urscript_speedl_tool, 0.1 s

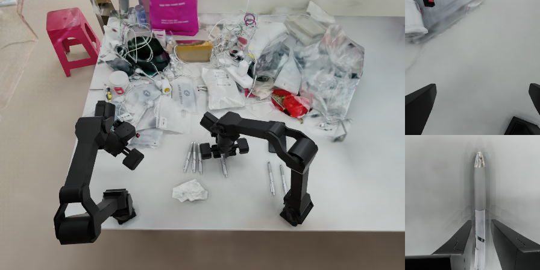R 97 885 419, 2 100 -3, 99 -1 16, 18. L -264 766 372, 11 98 16, 81 1 -58, 86. Camera 913, 1 86 51, 100 -1 0

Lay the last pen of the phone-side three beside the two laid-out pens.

speedl(in_tool([0.001, 0.001, 0.035, 0.00, 0.00, 0.00]), a=5) # right
rq_move(199) # right
speedl(in_tool([0.000, 0.000, 0.000, 0.00, 0.00, 0.00]), a=5) # left
rq_move(0) # left
